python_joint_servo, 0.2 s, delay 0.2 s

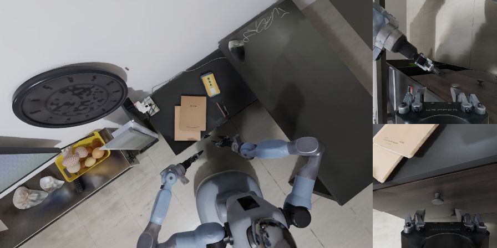R joints -145 -59 74 107 134 11 19, 475 15 -53, 42 51 -75, 33 -86 -39, 61. L joints 36 -10 17 -112 31 -34 11, 411 150 67, 32 -77 -55, -21 51 -84, 49. Camera 453 226 1518, 11 -2 -99, -26 -97 -1
right.servo_j([-2.539, -1.030, 1.296, 1.859, 2.333, 0.192, 0.323])
right.gripper.move(0.061)
left.servo_j([0.622, -0.176, 0.295, -1.959, 0.540, -0.586, 0.193])
left.gripper.move(0.049)

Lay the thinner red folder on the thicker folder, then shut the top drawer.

right.servo_j([-2.505, -0.996, 1.284, 1.920, 2.323, 0.201, 0.342])
right.gripper.move(0.065)
left.gripper.move(0.050)
